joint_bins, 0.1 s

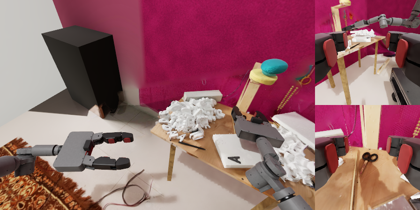R joints 105 -89 74 78 -53 -39 -115, 785 -543 95, 91 -31 -29, -33 -94 -3, 106. L joints -118 -64 147 -29 29 -90 -44, 512 123 129, 1 -100 -1, -100 -1 -4, 106. Torso joints 434. Base. Camera 133 -2 718, 76 -1 -65, -1 -100 0

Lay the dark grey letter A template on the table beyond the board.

111 139 131 138 130 150 130 255 128 128 128 128 128 128 128 255 128 128 128 128
